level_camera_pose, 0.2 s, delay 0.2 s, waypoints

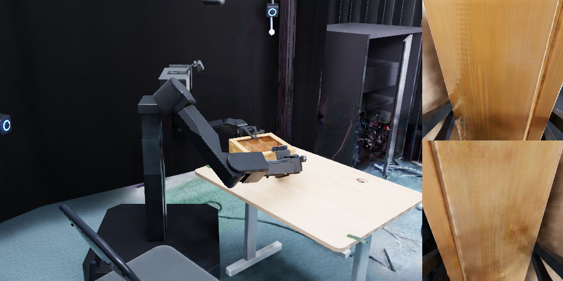R 280 717 1707, -35 27 90, 12 96 -25, 89. L 206 716 1891, 36 25 -90, 7 -97 -24, 88. Base. Camera 785, 0 34 94, 100 0 0
R570679677465527590512596475089 L551679723536525410507403476088 B500500500

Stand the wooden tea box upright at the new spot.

R570681678464526590509596475049 L552681723536526410510403476047
